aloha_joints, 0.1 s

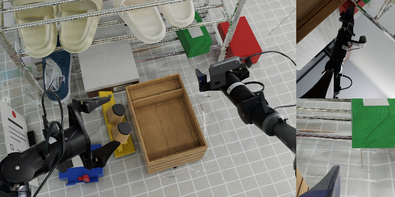R joints 7 101 -55 -1 -12 2, 484 -230 147, 88 11 -46, 12 -99 0, 99. L joints -6 71 -69 -61 61 -56, 296 107 338, 44 -80 -42, 71 2 71, 99. Camera 19 79 997, 43 -10 -90, -22 -98 0
[-0.099, 1.237, -1.207, -1.062, 1.071, -0.981, 1.00, 0.126, 1.758, -0.963, -0.013, -0.216, 0.031, 0.99]

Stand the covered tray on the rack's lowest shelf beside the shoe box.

[-0.099, 1.237, -1.207, -1.062, 1.071, -0.981, 1.00, 0.122, 1.720, -0.932, -0.024, -0.200, 0.038, 0.99]
